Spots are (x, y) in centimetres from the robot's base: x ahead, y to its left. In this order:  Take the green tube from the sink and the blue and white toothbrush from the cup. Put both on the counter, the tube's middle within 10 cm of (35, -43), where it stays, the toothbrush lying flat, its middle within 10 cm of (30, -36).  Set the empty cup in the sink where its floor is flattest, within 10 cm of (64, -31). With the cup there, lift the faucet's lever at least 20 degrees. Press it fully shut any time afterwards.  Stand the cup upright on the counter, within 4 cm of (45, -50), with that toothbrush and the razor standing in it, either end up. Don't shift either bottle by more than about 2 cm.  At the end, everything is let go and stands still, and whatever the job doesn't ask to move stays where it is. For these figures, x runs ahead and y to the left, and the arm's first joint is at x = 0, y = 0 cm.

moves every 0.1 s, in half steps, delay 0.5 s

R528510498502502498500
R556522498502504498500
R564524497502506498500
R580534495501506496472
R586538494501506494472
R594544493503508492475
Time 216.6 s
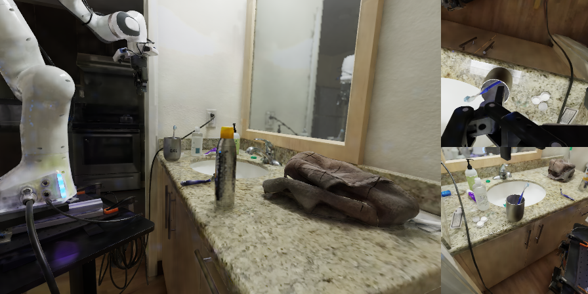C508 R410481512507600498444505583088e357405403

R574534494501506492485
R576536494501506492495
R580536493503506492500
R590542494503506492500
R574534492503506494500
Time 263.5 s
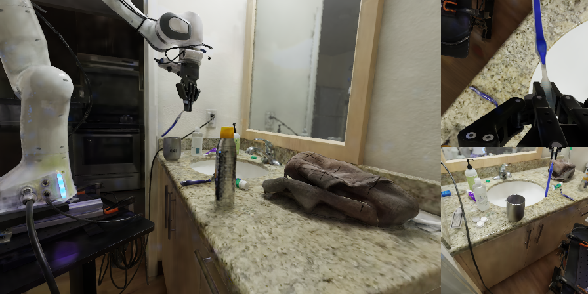C508 R470497467496600493546508588012e375403407

R566558483502476526490
R570564480502474528490
R563556485501478524490
R568564483502476526490
R570570480502474528490
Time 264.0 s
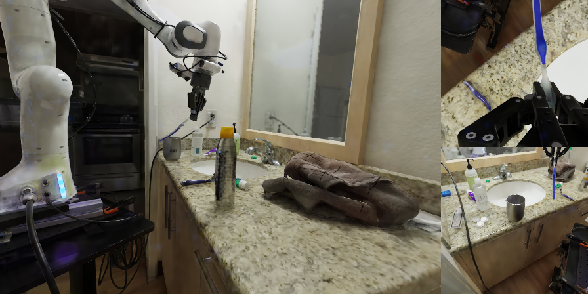C508 R477507461480598494527511596012e386404417

R565560485501478524490
R568568483502476526490
R569576485502474528490
R563568489504478526490
R567576487504476526490
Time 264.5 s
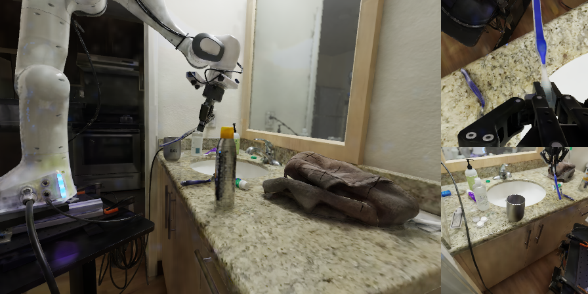C508 R484517456466594492508512599012e399409430

R569584485504474528490
R563576487503478524490
R561580490503478524490
R559580490503480524490
R550564495502486518490
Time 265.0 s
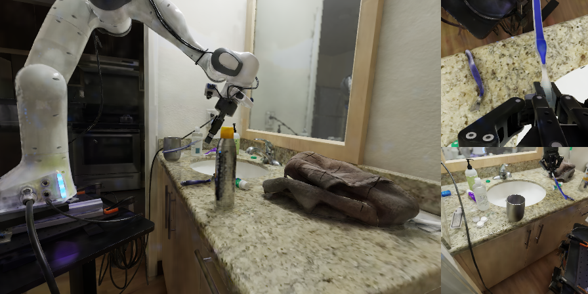C508 R491526452455588487490510599012e413418439

R546564494502488516490
R542560494502490514490
R538556495502490512490
R534548495501494508490
R528546496
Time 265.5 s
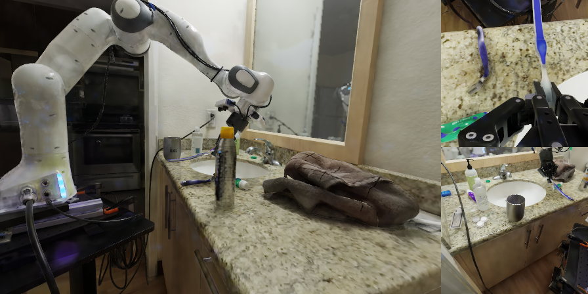C508 R498538448444580480472504596012e428434444

R522542497
R518540498
R516538498
R516540498
R516540500
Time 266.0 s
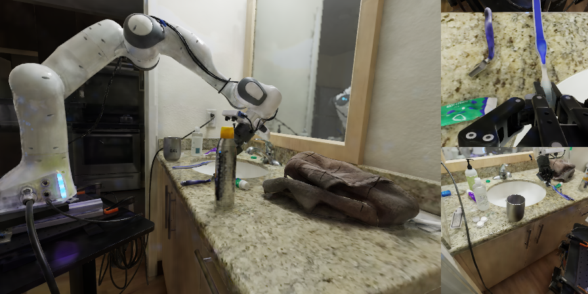C508 R502546447440576477465501594012e436444445

R516542500500500500490
R518536500
R518532500
R518528498
R518526498
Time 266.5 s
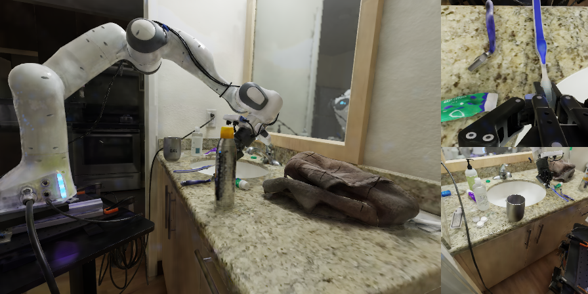C508 R503549447439576476464500593012e438447446

R518526498
R518526498
R516524498
R512518498
R508510501
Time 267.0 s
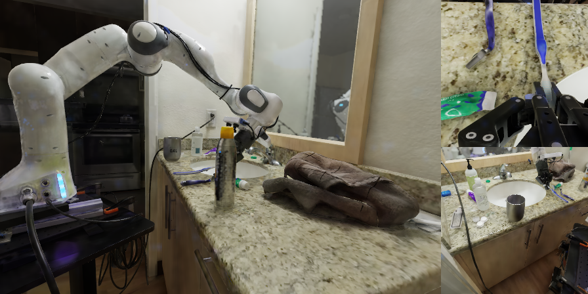C508 R502551447439575475463500593012e438449446

R504502501
R500496502
R498496502
R498496500
R496496499
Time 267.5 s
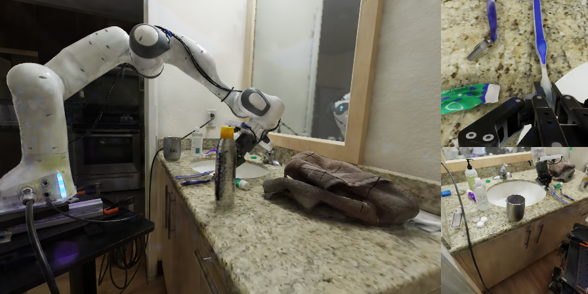C508 R504554446439575476463500593012e440451445

R496498499
R496498499
R496498499
R496498499
R496498499
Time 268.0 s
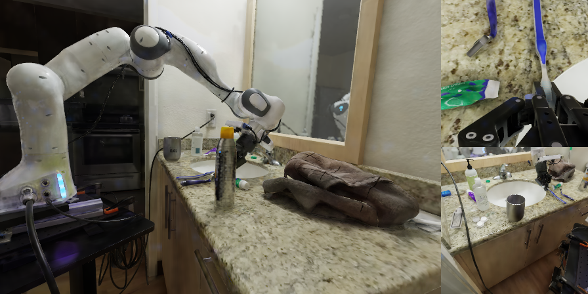C508 R505554447439576476464500593012e440452445

R496498499
R496498499
R496498499
R496498499
R496498499
R496498499
R496498501
R496496501
R498496500
R498496500
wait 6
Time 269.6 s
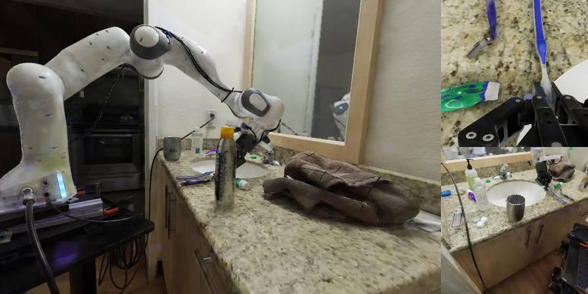C508 R505554447439576476464501593012e440452445

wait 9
R502502500500500500517
R502502500500500500517
R502502500500500500517
R502502500500500500508
hold
hold
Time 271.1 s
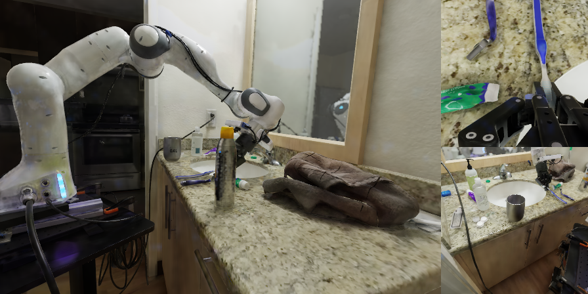C508 R504554447439576476464500593012e440451445

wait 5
R505468505
R510436511502502498500
R487410538504504483515
R460392564506506471515
R434402576509506464513
R412420577509506464500
R402440564510508468500
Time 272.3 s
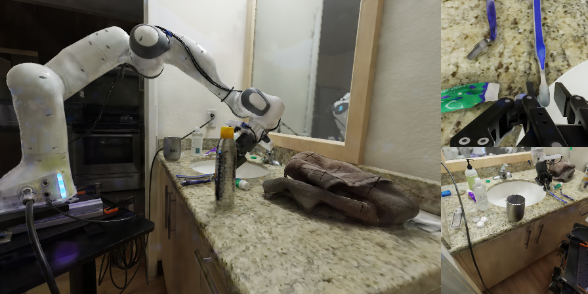C508 R505554447439576476464500593029e440451445

R396458551510508468500
R397466542510508466500
R400470538510508468500
R398468538510508466500
R399466540510508466500
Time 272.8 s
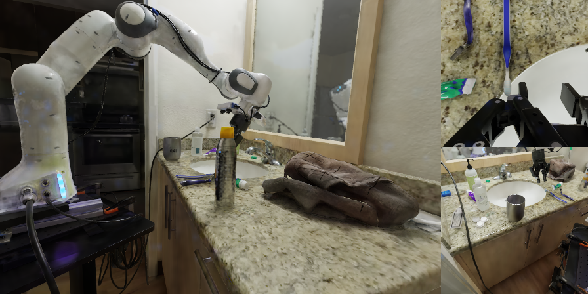C508 R503538460455587481466503594044e427433445

R400466538510508466500
R399466540511508466500
R398466538511508466500
R402468536512508468500
R402468536511508466500
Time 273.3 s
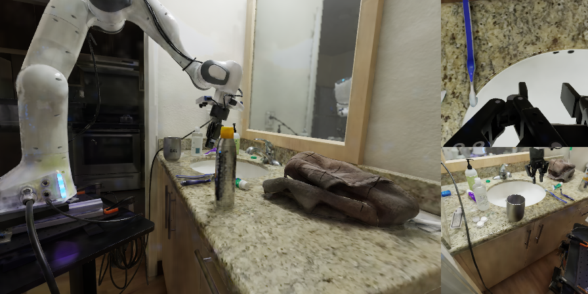C508 R490533472474596486471506595044e407416440

R404468535511508466500
R408470533511508466500
R408470533511508466500
R408472533511508466500
R413474530510508468500
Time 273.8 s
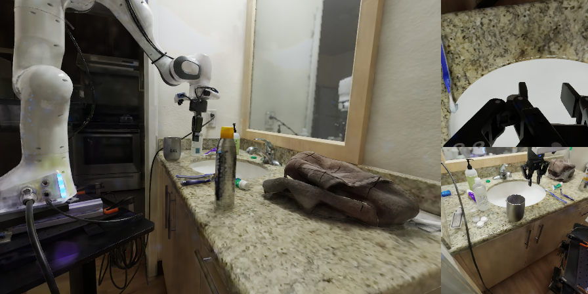C508 R475528482496600491475508597044e390406428

R419478529510506470500
R433482523510506472500
R446486518509506477500
R457488510507508479500
R470490504506508483500
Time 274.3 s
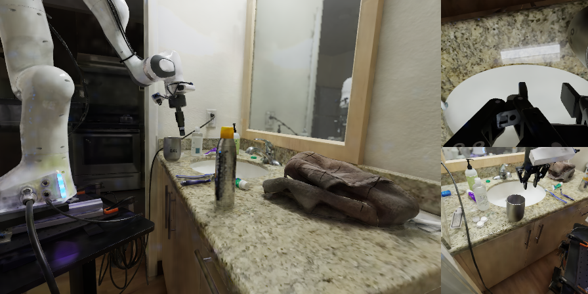C508 R462524491517599496480507598044e378403418

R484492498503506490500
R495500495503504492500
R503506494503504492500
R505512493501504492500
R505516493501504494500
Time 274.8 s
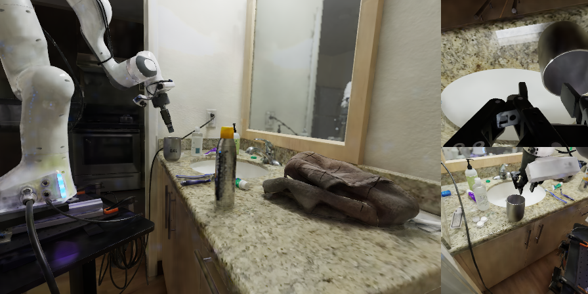C508 R447521499535594501483505598044e370403412

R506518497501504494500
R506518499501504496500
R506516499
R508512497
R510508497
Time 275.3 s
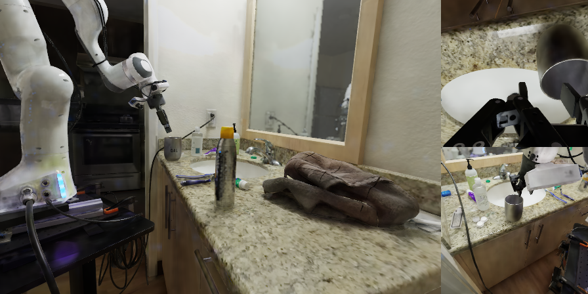C508 R445522501540592502484505599044e368403412

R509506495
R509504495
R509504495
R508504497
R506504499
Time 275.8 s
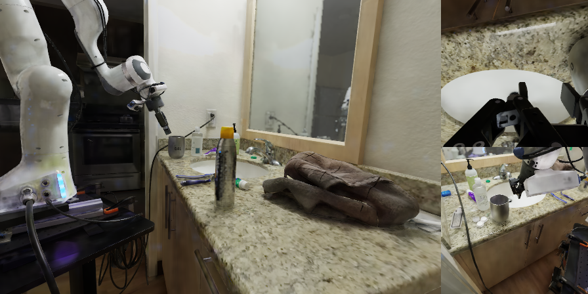C508 R444524501542591502485504599044e368403413

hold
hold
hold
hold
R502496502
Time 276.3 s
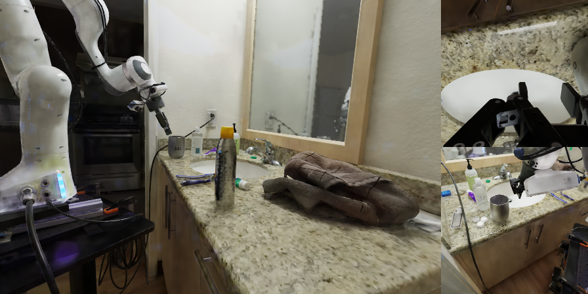C508 R445524500542591502486505599044e368403414

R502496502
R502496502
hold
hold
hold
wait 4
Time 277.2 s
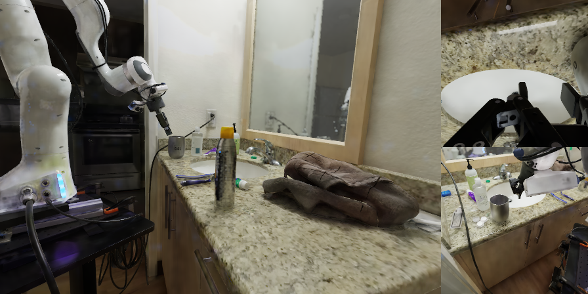C508 R445524501542591502486504599044e368403415

R507488523
R516474546
R524466571
R524468586
R520474588
R504512574497502506500
R491544556497502506500
R485550534497502506500
R488556518
R495548509
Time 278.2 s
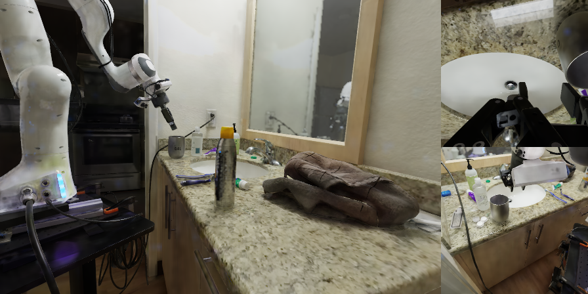C508 R450518510545589503486503599044e371403418

R496544503
R498536502
R502530502
R506526501
R508524501
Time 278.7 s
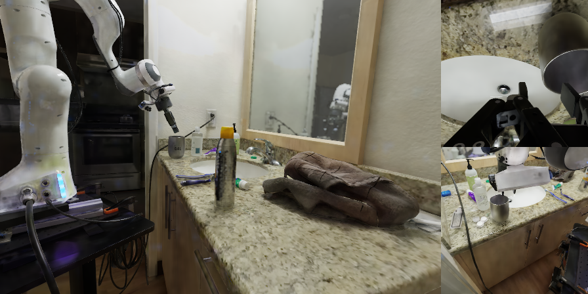C508 R450524517543590501487505599044e377404426

R508524501
R508522503
R508522503
R509518505
R507512505
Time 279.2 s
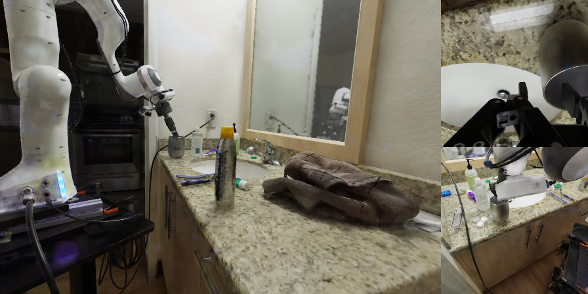C508 R450529517543590501487506599044e380405430

R505508505
R503504506
R501504504
R501504504
R500504502
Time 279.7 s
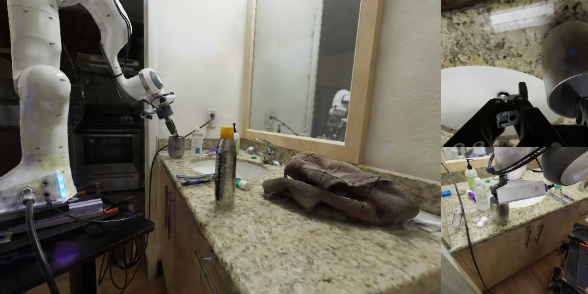C508 R452533517542591500487506599044e382405431

hold
hold
hold
hold
hold
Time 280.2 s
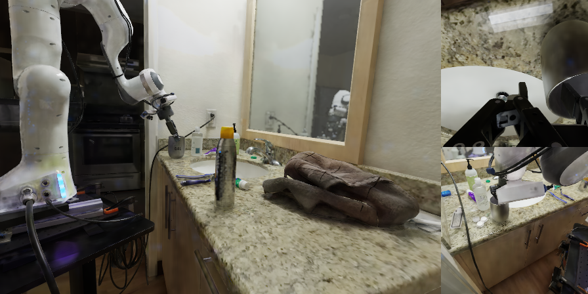C508 R452533517542591501487505599044e383405432

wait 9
R500498498500500500460
R500498498500500500460
R500498498500500500460
R500498498500500500469
R500498500500500500479
R500498500500500500489
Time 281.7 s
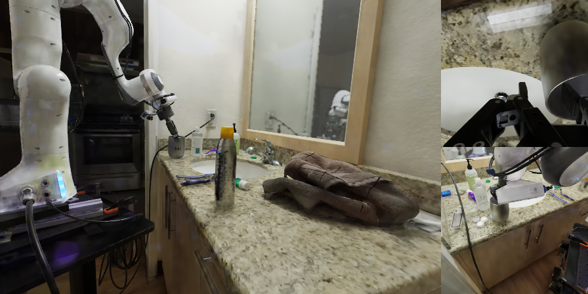C508 R452534517542591502487504599043e383406432

R500500498500500500492
R500500498500500500492
R500498500500500500492
R500498500
R500498498
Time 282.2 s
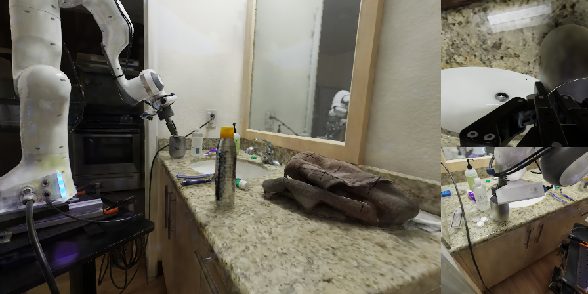C508 R452534517542591502487504599008e383406432

R500498498
R500498498
R508470497
R518440496500498500492
R545440488498496502492
R570448480498492502492
R588464476497492505492
R572482482497492505492
R577494487499492506492
R580502493501490506492
R592508495501490508492
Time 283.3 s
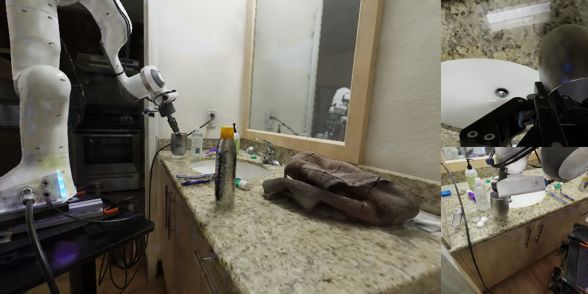C508 R455529517542591503486504599008e382405430

R579510499501492506492
R583514501501490506492
R587518500501490506492
R596520495501488508492
R583518499501490506492
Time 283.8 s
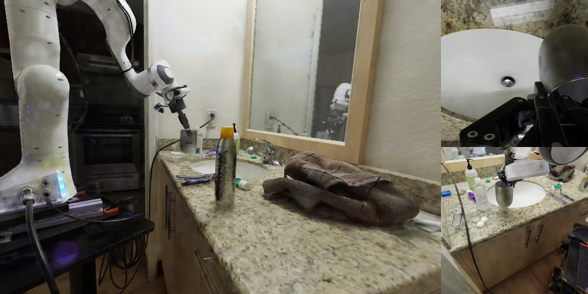C508 R469525511541591503482505598008e384405429

R584520495501490506492
R586524492501490506492
R595526489501490506492
R582522493501492504492
R583528489501490504492
